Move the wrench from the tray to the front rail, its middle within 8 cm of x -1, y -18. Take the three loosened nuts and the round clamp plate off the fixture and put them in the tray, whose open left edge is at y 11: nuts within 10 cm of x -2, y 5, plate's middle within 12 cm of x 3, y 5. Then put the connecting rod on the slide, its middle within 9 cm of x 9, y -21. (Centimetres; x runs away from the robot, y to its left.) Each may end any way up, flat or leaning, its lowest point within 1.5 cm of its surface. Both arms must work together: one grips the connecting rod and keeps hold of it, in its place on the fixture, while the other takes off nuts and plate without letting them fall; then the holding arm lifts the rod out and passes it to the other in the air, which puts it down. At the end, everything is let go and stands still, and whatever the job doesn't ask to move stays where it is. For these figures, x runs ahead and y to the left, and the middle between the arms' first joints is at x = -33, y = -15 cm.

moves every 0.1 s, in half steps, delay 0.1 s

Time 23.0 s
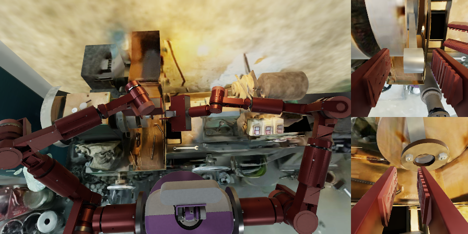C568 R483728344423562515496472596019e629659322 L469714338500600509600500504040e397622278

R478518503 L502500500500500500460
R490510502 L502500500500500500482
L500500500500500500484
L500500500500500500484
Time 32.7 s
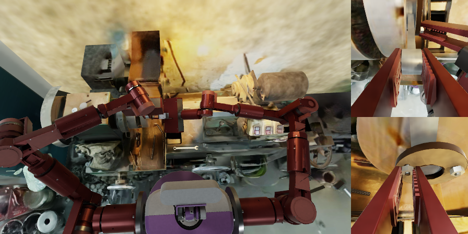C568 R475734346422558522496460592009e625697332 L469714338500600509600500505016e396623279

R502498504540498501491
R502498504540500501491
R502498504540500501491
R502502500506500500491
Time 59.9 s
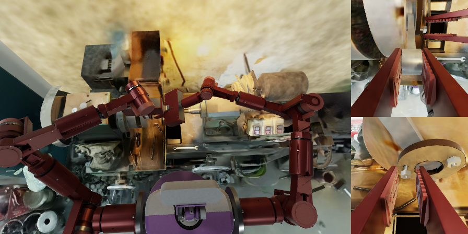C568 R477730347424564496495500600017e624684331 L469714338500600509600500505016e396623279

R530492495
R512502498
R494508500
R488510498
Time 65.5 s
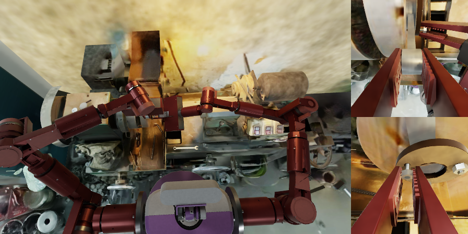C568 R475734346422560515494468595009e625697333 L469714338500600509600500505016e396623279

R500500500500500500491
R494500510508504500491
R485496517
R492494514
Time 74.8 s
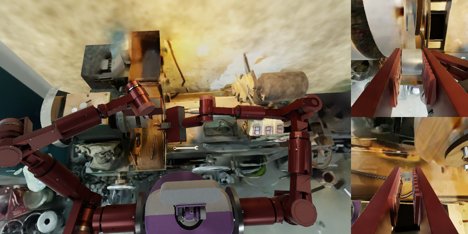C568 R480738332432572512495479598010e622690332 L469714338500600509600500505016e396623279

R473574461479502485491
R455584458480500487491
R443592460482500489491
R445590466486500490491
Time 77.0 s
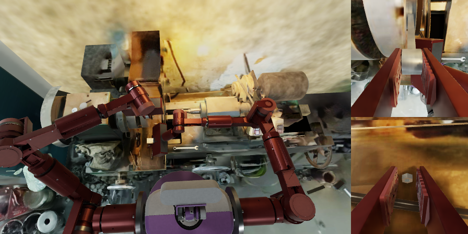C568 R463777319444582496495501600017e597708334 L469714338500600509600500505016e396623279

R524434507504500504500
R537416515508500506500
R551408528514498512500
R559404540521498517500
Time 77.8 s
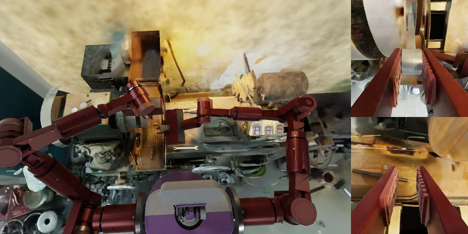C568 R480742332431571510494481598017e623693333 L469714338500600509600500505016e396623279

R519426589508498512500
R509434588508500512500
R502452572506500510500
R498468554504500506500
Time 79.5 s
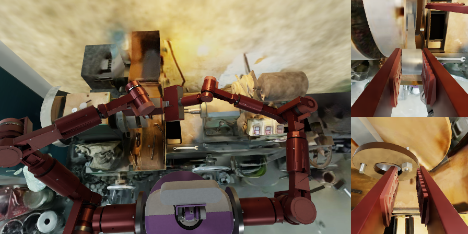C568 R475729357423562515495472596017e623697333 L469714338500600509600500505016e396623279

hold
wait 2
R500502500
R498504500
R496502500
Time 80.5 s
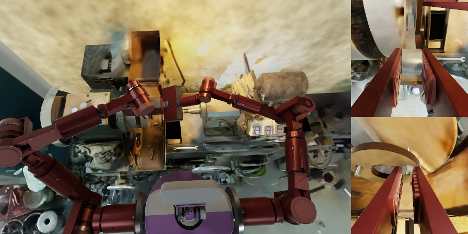C568 R474730357423562515495471596009e622697333 L469714338500600509600500505016e396623279

R500500500500500500491
R500500500500500500491
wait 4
R500500502506500500491
R502500504510500502491
R502500504512498502491
R504500506514498500491
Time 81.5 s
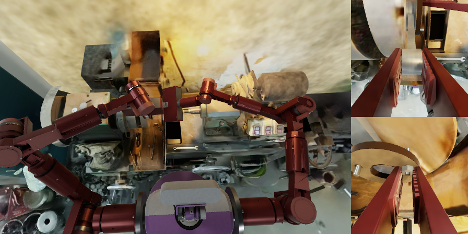C568 R474730357423561517495468594009e622697333 L469714338500600509600500505016e396623279

R504500506514500500491
R502500504510500500491
R502498504512500502491
R502498504518500501491
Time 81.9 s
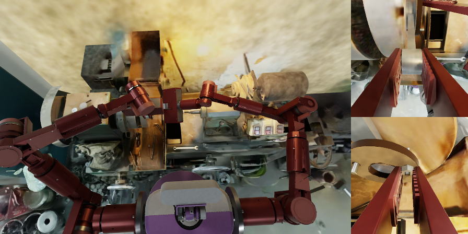C568 R474730358422559522495460591009e623696333 L469714338500600509600500505016e396623279

R502500506522500499491
R502500506514498500491
R502500504518498501491
R502498504530500501491
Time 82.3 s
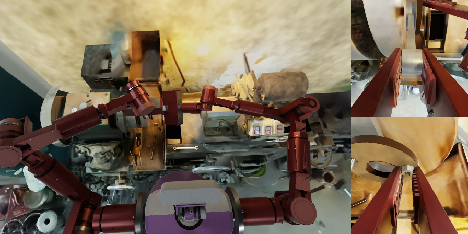C568 R474730358421555528495449586009e625695332 L469714338500600509600500505016e396623279

R502498506534500501491
R500500504532500501491
R500500502518500499491
R502500502
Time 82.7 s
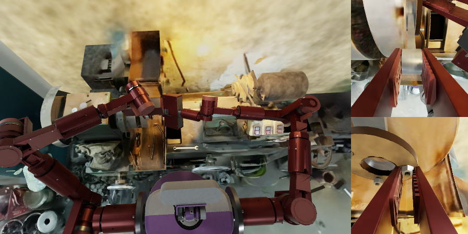C568 R474730358421547539496432573009e626694332 L469714338500600509600500505016e396623279

R502500504
hold
R502500500486500498491
R504500498468500497491
R502500498462500497491
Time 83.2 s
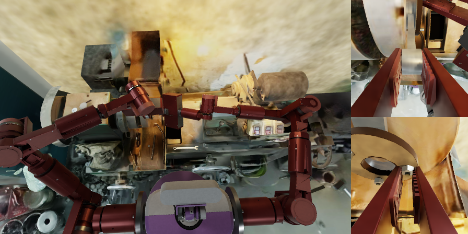C568 R474730358421550536495436577009e626694332 L469714338500600509600500505016e396623279

R502500500462500499491
R504504498460502499491
R502504496460502497491
R502502496460502497491
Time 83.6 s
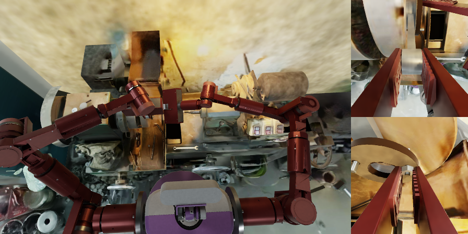C568 R474730357422559520494461592009e624695333 L469714338500600509600500505016e396623279

R502502496460500497491
R502502498460500497491
R502502496462502497491
R502502496462502497491
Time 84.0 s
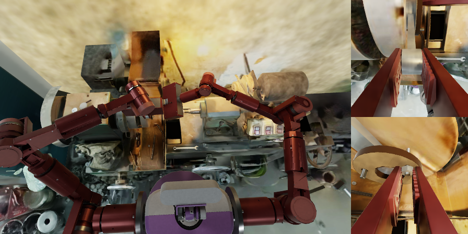C568 R474730357423564502493489599009e619699334 L469714338500600509600500505016e396623279

R502500496460500497491
R504500496460500497491
R504502498462500497491
R502502502494500500491
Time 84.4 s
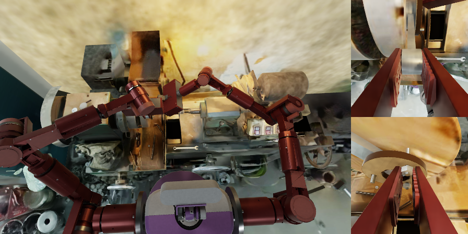C568 R474730356424563484494518598009e614702334 L469714338500600509600500505016e396623279

R502502504528500501491
R504500504538500501491
R504500504538500503491
R504502504540498503491
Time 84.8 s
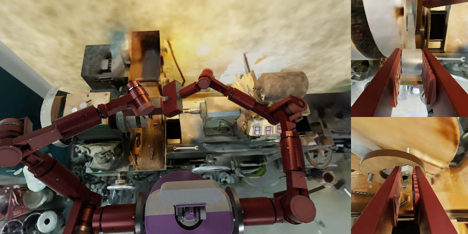C568 R474730357423564494495503600009e617701334 L469714338500600509600500505016e396623279

R504500504540498501491
R504500506540500501491
R502500504540500501491
R504500504540500501491
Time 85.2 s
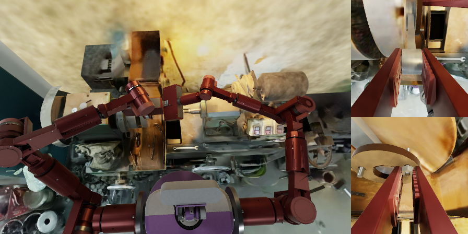C568 R474730357422561513495474596009e622697333 L469714338500600509600500505016e396623279

R504500506540498501491
R502500504540498501491
R504498506540500501491
R504498506538500501491
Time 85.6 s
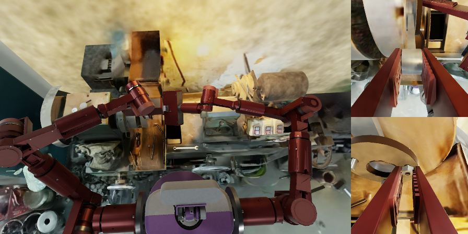C568 R474730358421554529495447585009e625692332 L469714338500600509600500505016e396623279

R502500504538500501491
R502502502506500500491
R502502498474500497491
R502502498462500497491
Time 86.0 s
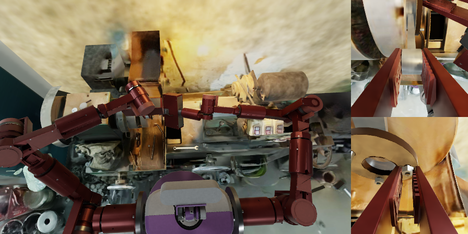C568 R474730358421549536495436577009e626691332 L469714338500600509600500505016e396623279

R502502498460500497491
R502502498460502497491
R502502496460502497491
R502502496460502499491
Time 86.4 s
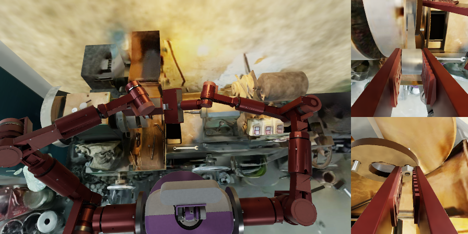C568 R474730357422559520494461592009e624692332 L469714338500600509600500505016e396623279

R502500498460502499491
R502502496460500497491
R502500496460500497491
R502500496460500497491
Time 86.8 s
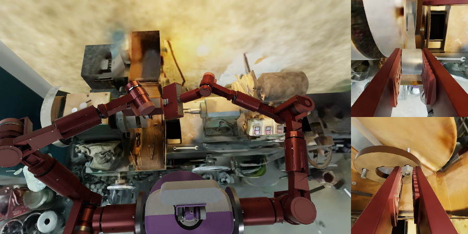C568 R474730357423563502494489599009e620697333 L469714338500600509600500505016e396623279

R502502496462500497491
R502502498462500497491
R504500498460502497491
R504500498478502499491
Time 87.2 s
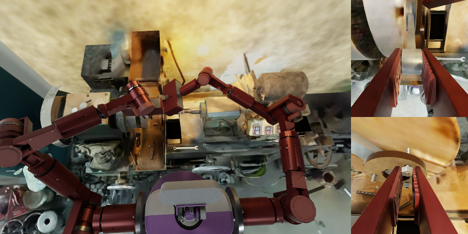C568 R474730356424563483494518598009e614701334 L469714338500600509600500505016e396623279

hold
hold
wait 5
R502502502516500499491
R502502504532500501491
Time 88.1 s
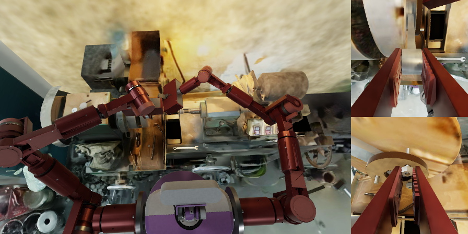C568 R474730356424562482495522597009e613702334 L469714338500600509600500505016e396623279

R502500506538498501491
R504500504540498501491
R504500504540500503491
R502502504540500503491
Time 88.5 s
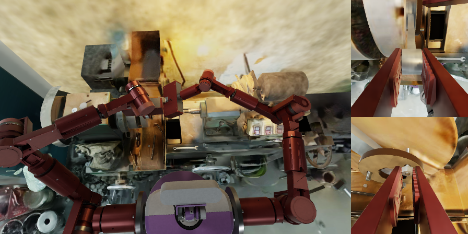C568 R474730357423564499495495600009e619698334 L469714338500600509600500505016e396623279

R504500506540498501491
R504500506540498501491
R502500506538500501491
R504500506538500501491
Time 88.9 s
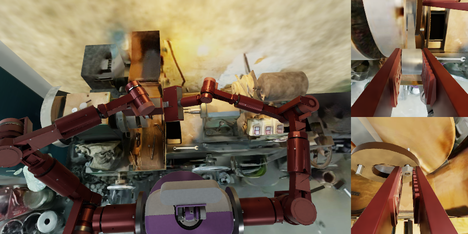C568 R474730357422560517495467594009e624693332 L469714338500600509600500505016e396623279

R504500506540500501491
R502498506540500501491
R502498506540500501491
R502500506540500501491
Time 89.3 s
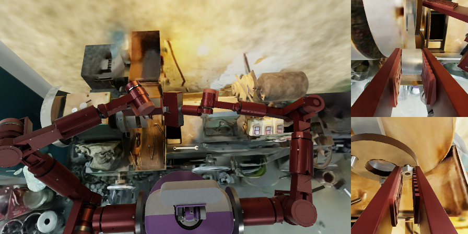C568 R474729358421551533496441581009e626689332 L469714338500600509600500505016e396623279

R502502504508500500491
R502502500476500497491
R502502498466500497491
R502502498466500497491
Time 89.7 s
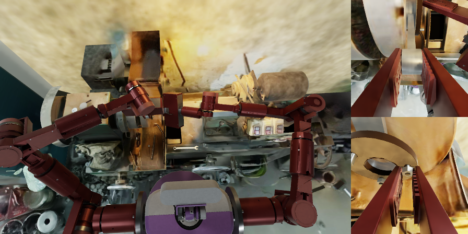C568 R474729358421552533495441580009e626688331 L469714338500600509600500505016e396623279

R504502500464502497491
R504504500464502499491
R502504498464502499491
R504504500464502497491
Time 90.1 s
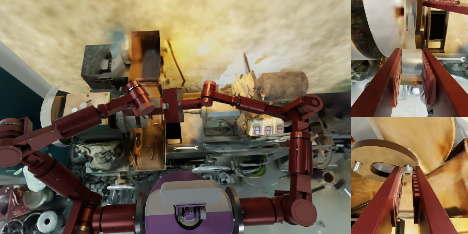C568 R474730357422559518494463593009e625690332 L469714338500600509600500505016e396623279

R504504500480500499491
R502502502
R502502504
R502502502
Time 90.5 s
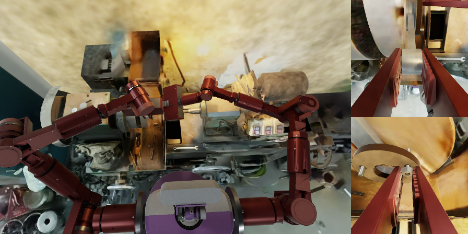C568 R474730357422561511494475597009e623693333 L469714338500600509600500505016e396623279

R504502502
R504502502
R502502502
R502504502
R504502502500502498514
R504500502500502498508
R508488498
R510476486
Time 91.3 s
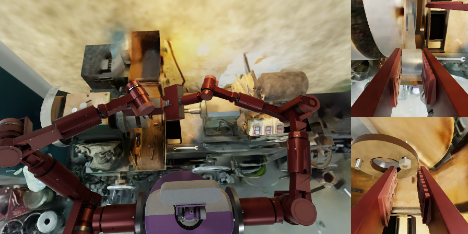C568 R476730358423563512495475597018e624692332 L469714338500600509600500505016e396623279

R500490492
R490506500
R488508502
R490506500
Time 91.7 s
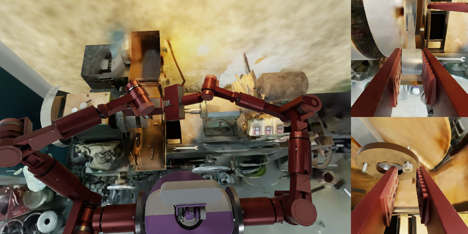C568 R476729357423563512495475597017e624691332 L469714338500600509600500505016e396623279

R494504500
hold
hold
hold
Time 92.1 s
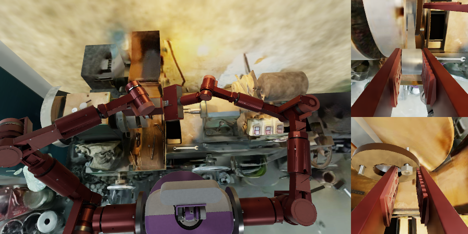C568 R475730357423563512495475597017e622692333 L469714338500600509600500505016e396623279

R498502498
R496504498
R496502500
R496502500
R498502500500500500483
R500500500500500500483
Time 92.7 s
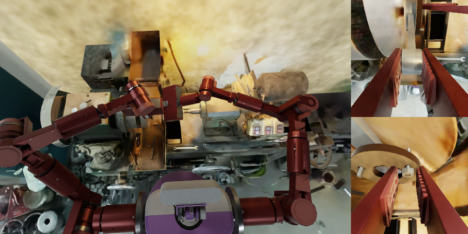C568 R474730357423563512495475597013e622692333 L469714338500600509600500505016e396623279

R500500500500500500491
R500500500500500500491
R500500500500500500491
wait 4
R500500502506500502491
R502500504512500502491
R504498506514500500491
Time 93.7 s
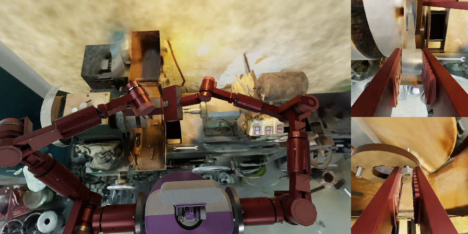C568 R474730357423562514495473596009e622692333 L469714338500600509600500505016e396623279

R504498506514498500491
R502500504514498502491
R502500502510500500491
R502500504514500500491
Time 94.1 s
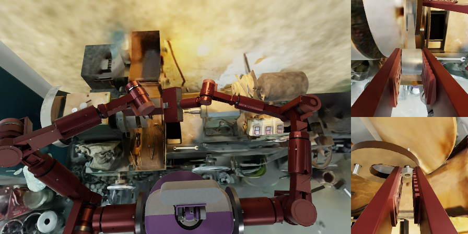C568 R474730357422560519495464593009e624690332 L469714338500600509600500505016e396623279

R502500506520500501491
R504498506522498501491
R504500506516498499491
R502500504520500499491
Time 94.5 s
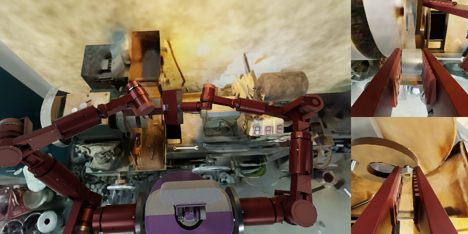C568 R474730358421556526495453588009e625688332 L469714338500600509600500505016e396623279

R502498506532500501491
R502498506536500501491
R502500504536500501491
R502500504520500501491
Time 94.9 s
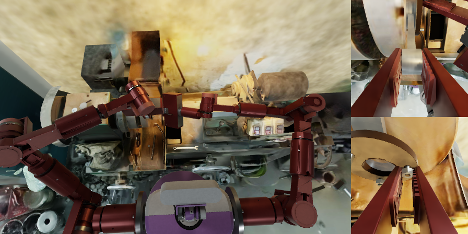C568 R474730358421548537496435576009e625685331 L469714338500600509600500505016e396623279

hold
hold
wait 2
R502500500484500499491
R502500498468500497491
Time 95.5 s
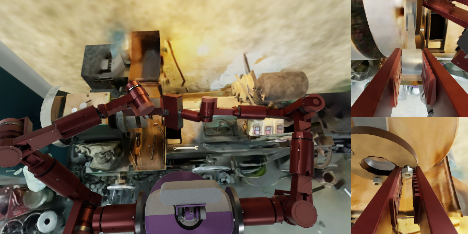C568 R474730358420547538496432573009e626686331 L469714338500600509600500505016e396623279

R502500498462500497491
R502502498460502497491
R502502496460502497491
R502502496460502497491
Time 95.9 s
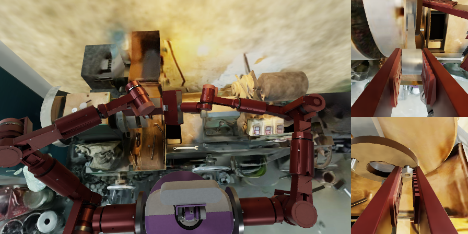C568 R474730358422557524494454588009e624686331 L469714338500600509600500505016e396623279

R502500498460502499491
R502500498460500499491
R502504498460500497491
R502502498460502497491
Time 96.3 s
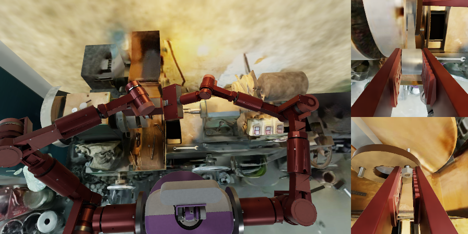C568 R474730357423563507493482598009e621692333 L469714338500600509600500505016e396623280

R502500496460502497491
R502502496460500497491
R502500498462500497491
R502500498462500497491
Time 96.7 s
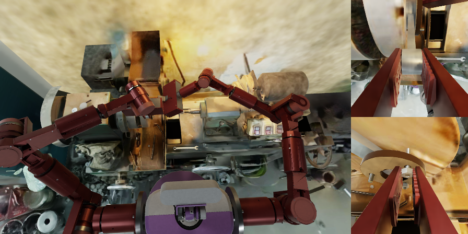C568 R474730356424564488494511599009e616697334 L469714338500600509600500505016e396623280

R502502500494500500491
R502502504528500501491
R504500504538500501491
R504500504540500503491
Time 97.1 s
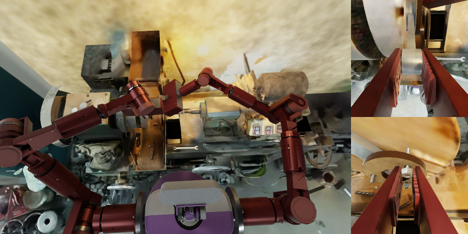C568 R474730356424564489494510599009e616697334 L469714338500600509600500505016e396623280

R502500504540500503491
R502500504540498501491
R504500504540498501491
R504498506540500501491
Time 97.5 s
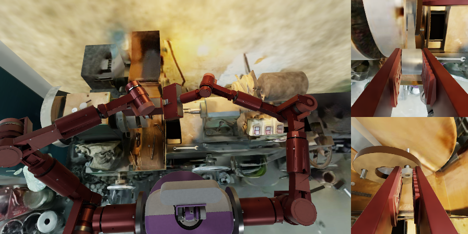C568 R474730357422563508495481598009e622692333 L469714338500600509600500505016e396623280

R502498506538500501491
R502500504538498501491
R502498504540498501491
R502496506540500501491
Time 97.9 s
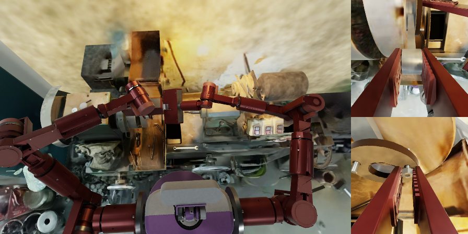C568 R474730357421557525495454589009e625686331 L469714338500600509600500505016e396623280

R502498506540500501491
R502500506540500503491
R502500502506500500491
R502500500474498497491
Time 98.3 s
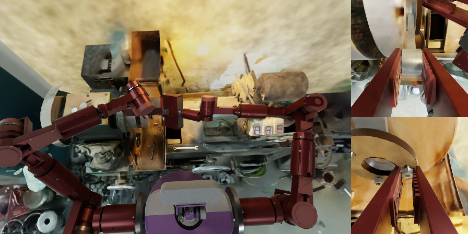C568 R474729358421547538496433574009e625682331 L469714338500600509600500505016e396623280

R502502498462500497491
R502504496460502497491
R502502498460502499491
R504502498460502499491
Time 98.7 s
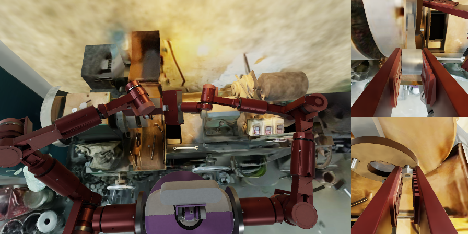C568 R474730357422557524494454588009e625683331 L469714338500600509600500505016e396623280

R502502498460502497491
R502502498460502497491
R502500496460500497491
R502500498460500497491
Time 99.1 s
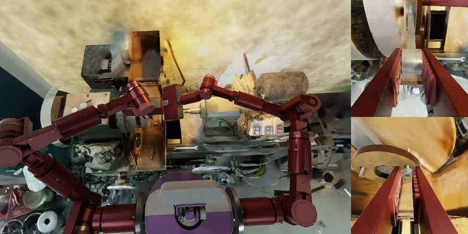C568 R474730357423563507494482598009e622689332 L469714338500600509600500505016e396623280

R502500496460502499491
R502502496460502499491
R502502498460500497491
R502500498462500497491
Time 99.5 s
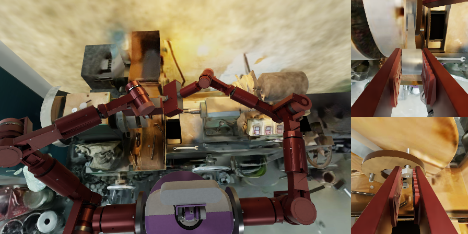C568 R474730357423563488494512599009e617695334 L469714338500600509600500505016e396623280

R502500500480500499491
hold
hold
hold
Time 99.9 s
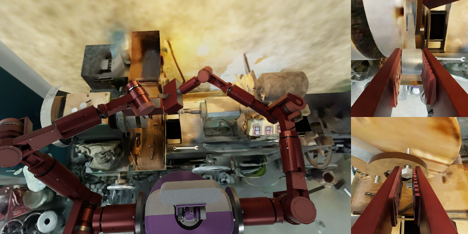C568 R474730356424562480494524597009e614697334 L469714338500600509600500505016e396623280

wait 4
R502502502516500499491
R504502504532500501491
R504500504538500501491
R504500504540500501491
R504500504540498501491
